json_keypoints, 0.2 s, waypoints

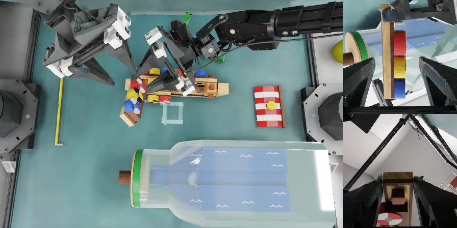R 45 66 184, -47 84 -26, -54 -51 -67, 31. L 37 99 259, -30 -51 -81, 28 -86 44, 46. Camera -126 4 667, 21 -1 -98, 1 -100 1
{"right": {"points": [101.5, -35.1, 215.4, 58.8, 79.0, 200.7, 31.3, 52.9, 166.7]}, "left": {"points": [73.2, 159.7, 355.5, 46.4, 70.3, 273.2, 27.7, 127.0, 244.3]}}

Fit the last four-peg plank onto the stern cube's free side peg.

{"right": {"points": [100.7, -35.3, 218.3, 49.7, 71.2, 194.3, 38.7, 60.8, 180.4]}, "left": {"points": [73.6, 159.7, 353.5, 46.6, 70.3, 271.2, 27.8, 127.3, 242.3]}}
